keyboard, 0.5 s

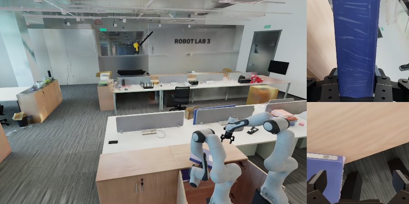R 846 1104 1514, -11 99 -4, 98 10 -19, 85. L 537 1247 1348, 51 -2 86, 18 -98 -13, 35. Camera 1750, 0 37 93, 100 0 0

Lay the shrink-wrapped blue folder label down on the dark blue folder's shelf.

R> d60 f15 s77 k16 e18 j25 L> d41 r35 s42 i16 e17 j17 x35
